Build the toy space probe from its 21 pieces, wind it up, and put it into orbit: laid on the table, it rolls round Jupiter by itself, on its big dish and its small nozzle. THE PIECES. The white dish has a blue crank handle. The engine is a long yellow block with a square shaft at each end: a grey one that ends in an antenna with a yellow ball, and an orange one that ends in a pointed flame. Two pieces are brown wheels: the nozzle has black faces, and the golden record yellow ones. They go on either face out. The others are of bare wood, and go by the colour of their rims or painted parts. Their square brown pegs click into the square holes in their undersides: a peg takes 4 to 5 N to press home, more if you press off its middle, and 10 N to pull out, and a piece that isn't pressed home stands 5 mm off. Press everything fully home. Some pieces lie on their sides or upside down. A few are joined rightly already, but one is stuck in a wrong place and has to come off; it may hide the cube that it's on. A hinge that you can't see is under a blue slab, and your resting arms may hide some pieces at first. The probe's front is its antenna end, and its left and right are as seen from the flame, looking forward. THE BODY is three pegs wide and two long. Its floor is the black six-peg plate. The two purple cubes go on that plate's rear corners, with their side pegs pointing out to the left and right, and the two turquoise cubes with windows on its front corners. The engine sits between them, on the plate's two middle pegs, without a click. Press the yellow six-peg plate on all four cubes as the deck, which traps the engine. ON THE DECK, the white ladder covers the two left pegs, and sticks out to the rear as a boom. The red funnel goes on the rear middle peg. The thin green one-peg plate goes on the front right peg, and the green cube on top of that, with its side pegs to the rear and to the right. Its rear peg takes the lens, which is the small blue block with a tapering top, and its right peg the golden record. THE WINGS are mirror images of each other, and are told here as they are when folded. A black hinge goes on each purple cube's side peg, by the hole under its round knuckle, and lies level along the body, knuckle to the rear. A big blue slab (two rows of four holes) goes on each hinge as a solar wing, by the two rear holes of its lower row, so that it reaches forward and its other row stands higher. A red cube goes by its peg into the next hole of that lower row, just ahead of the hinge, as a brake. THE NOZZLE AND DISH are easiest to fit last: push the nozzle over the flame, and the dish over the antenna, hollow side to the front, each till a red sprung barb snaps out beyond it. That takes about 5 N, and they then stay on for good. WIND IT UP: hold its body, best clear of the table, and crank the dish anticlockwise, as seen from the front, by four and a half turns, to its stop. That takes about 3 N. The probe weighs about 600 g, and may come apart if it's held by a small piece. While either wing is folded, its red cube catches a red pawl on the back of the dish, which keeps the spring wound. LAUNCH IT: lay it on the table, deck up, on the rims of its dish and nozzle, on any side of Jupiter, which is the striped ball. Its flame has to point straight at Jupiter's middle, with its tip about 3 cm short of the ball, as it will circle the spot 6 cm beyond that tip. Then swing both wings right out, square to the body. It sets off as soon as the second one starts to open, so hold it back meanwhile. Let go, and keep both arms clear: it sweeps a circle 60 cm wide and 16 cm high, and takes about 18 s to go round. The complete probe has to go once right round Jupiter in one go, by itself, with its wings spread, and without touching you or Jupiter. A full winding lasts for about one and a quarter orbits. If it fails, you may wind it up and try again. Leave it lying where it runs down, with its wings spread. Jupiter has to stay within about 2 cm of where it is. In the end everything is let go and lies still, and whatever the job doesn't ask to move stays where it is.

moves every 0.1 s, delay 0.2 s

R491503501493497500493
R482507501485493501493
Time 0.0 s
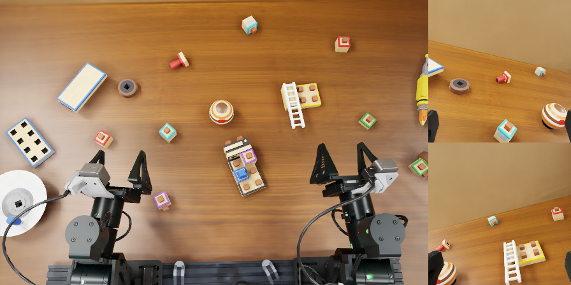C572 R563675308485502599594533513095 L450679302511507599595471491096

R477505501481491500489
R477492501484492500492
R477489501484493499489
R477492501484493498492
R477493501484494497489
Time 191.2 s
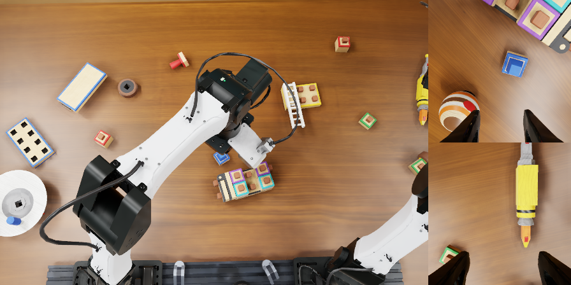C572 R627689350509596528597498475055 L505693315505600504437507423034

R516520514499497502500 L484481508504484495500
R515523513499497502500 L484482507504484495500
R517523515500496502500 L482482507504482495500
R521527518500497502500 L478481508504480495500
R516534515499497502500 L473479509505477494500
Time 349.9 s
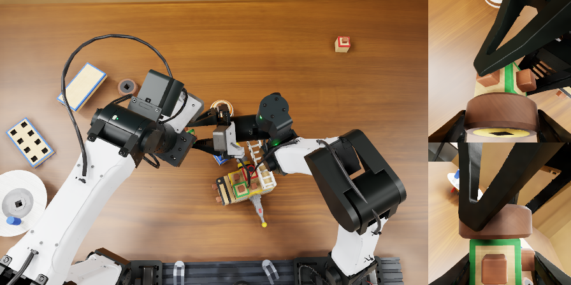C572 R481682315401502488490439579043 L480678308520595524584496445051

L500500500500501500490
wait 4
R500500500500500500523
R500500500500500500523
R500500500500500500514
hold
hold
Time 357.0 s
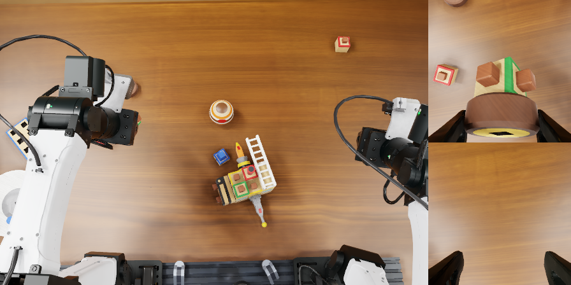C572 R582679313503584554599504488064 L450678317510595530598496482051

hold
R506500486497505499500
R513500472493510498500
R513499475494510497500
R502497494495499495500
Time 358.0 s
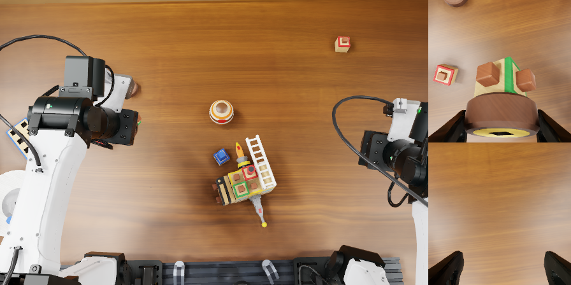C572 R581677310506589546600496494064 L450678317510595530598496482051

R475506513491473491500
R474507512491473491500
R473507511491473491500
R472507511491473491500
R471508510492473491495
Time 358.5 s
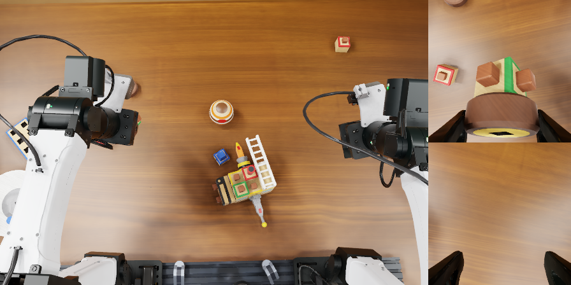C572 R571677317501592539596488527064 L450678317510595530598496482051

R471509509492473492495
R470510507492473492500
R469510507492473491500
R468511506492472491500
R468511505492472491500
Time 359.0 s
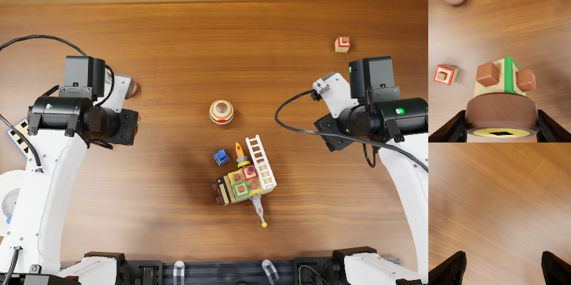C572 R558678321498595531580483557060 L450678317510595530598496482051

R468513503492473491500
R467513502493473491500
R467514501493472491500
R467514499493472491500
R466515498492472491495
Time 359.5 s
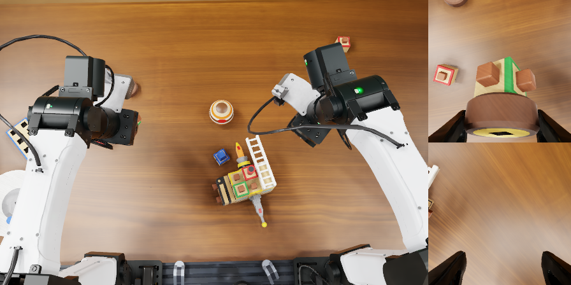C572 R545681324499597524555480581060 L450678317510595530598496482051

R465516496492472491495
R465517496493472491500
R465518494493472491500
R465518492493472491500
R465519490493472490500
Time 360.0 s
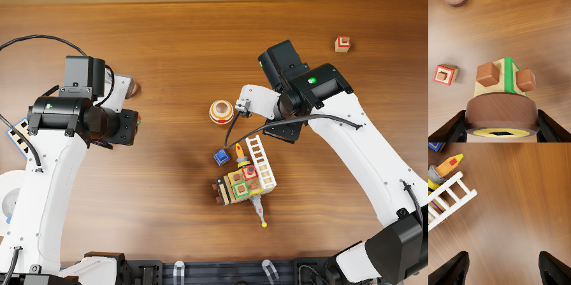C572 R530684324501598518523482596056 L450678317510595530598496482051

R466519488493472490500
R466520487493472490500
R467521486493472490500
R467522485493472490500
R467523483493472490500
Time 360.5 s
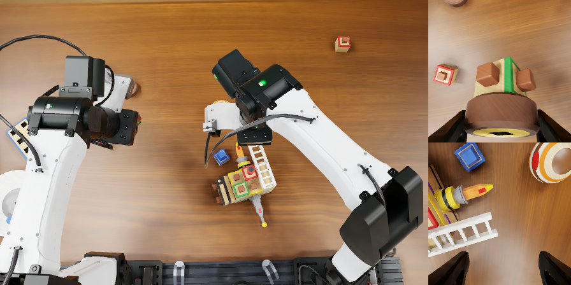C572 R515689321505599514489487598056 L450678317510595530598496482051

R468523482494473490500
R479519485495480492500
R483518485495482493500
R485517486495483493500
R485518486495483492500
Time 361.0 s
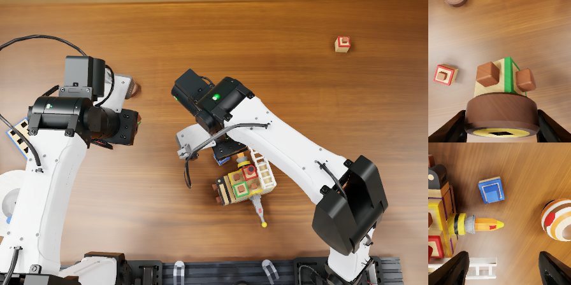C572 R503694316509599512461492592056 L450678317510595530598496482051

R487518486495485493500
R493520490496489494500
R498520493496492495500
R500521493496494495500
R501523493496495495500
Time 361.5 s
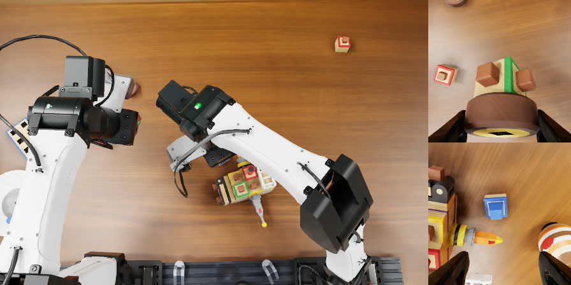C572 R499697313511599512449496586056 L450678317510595530598496482051

R502525492496495495500
R504527490495495494500
R506527488495495493500
R506525488495495493500
R505523488495496494500
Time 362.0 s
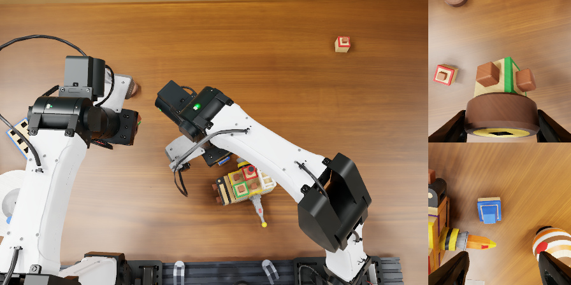C572 R497699314510599513448494585056 L450678317510595530598496482051

R505521488495496494500
R505521488494496494500
R505520488494496494500
R505520488494496494500
R505517490495497495500
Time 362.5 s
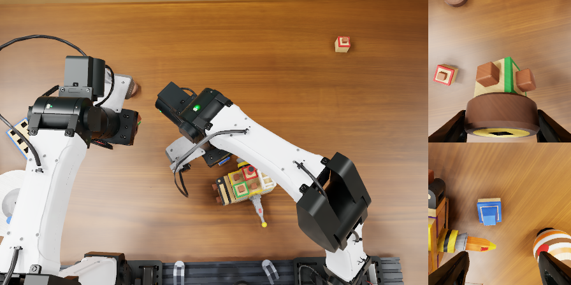C572 R498701314511599513447495584056 L450678317510595530598496482051

R503510493497498497500
R501503497
hold
hold
hold
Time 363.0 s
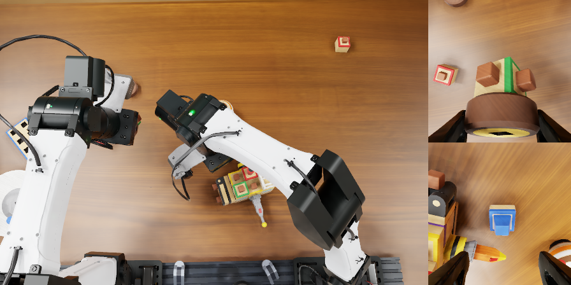C572 R499705312515598510444500583056 L450678317510595530598496482051

R504510503500502500500
R509521507500503501500
R510528507499503500500
R510528505
R508526505
R507522504498502501500
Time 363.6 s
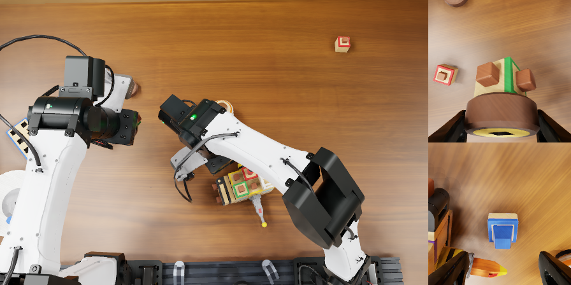C572 R500713312515598510445500583056 L450678317510595530598496482051

R506515504
R505512504
R503511503
R503511502
R503509501
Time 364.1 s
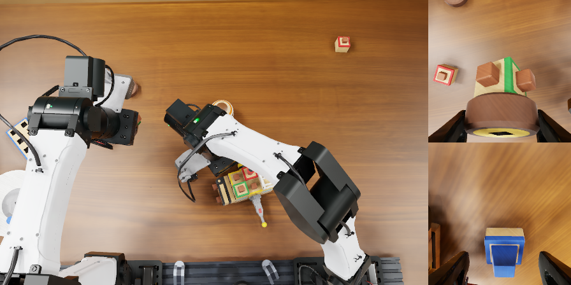C572 R501719313515598509445501583056 L450678317510595530598496482051

R504508502
R503508503
R503507504
R502505502499500501500
R500503500500499500500
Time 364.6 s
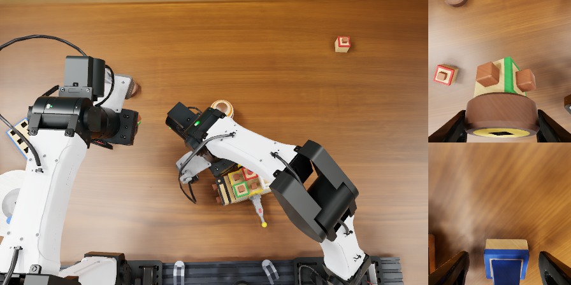C572 R501722313515598509445501583056 L450678317510595530598496482051

hold
hold
R501501502
R501501503
R501501502
hold
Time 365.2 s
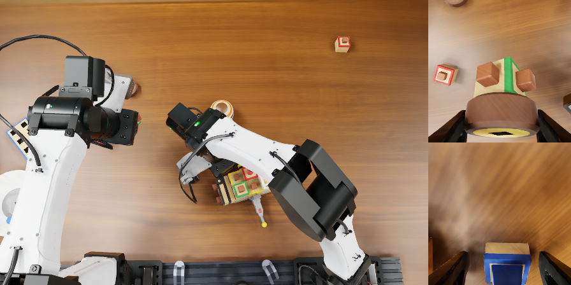C572 R501723313515598509444501583056 L450678317510595530598496482051

hold
R500500500500500500465
R500500500500500500465
R500500500500500500484
R500500500500500500490
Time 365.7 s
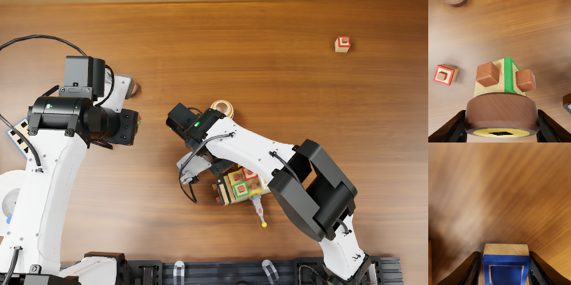C572 R501723313515598509444501583031 L450678317510595530598496482051

R500500500500500500490
R500500500500500500490
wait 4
R500485503501501501490
R499470505502501502490
R497467507503501503490
R492454512505501506490
R491442513506501506490
R491437513506501507490
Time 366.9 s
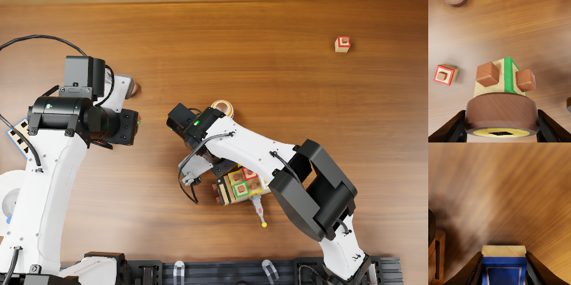C572 R503721311519598506444506583031 L450678317510595530598496482051

R491441510505509511490
R494449504502517513490
R496460500498523514490
R495467498497526515490
R495473496496526514490
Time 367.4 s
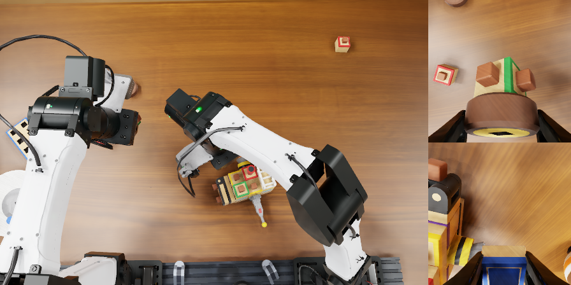C572 R504707311516599502452505588031 L450678317510595530598496482051

R496476493495526513490
R496476493494526513490
R497477493493527513490
R498476492493527512490
R498476491492527511490
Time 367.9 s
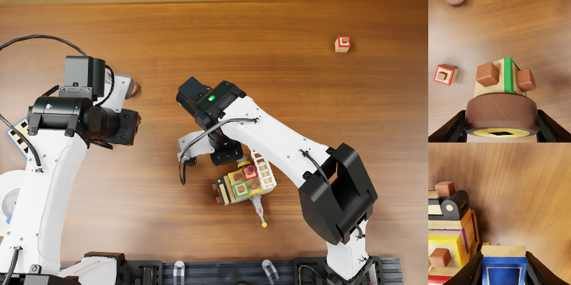C572 R504705310504600491479509597031 L450678317510595530598496482051

R498475490491528511490
R498475490490528511490
R498475490490528511490
R497475490490528510490
R497474491489527510490
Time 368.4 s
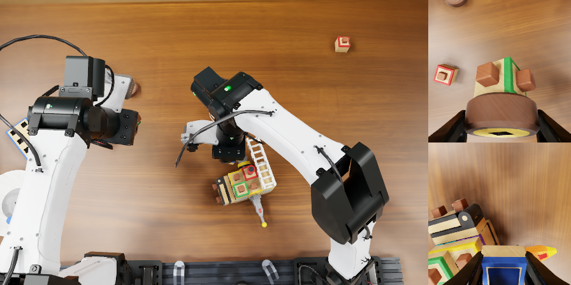C572 R504702308491598481510520597031 L450678317510595530598496482051

R497473491489527510490
R497473492488527510490
R497472492488527510490
R496472492487527510490
R496471492487527509490
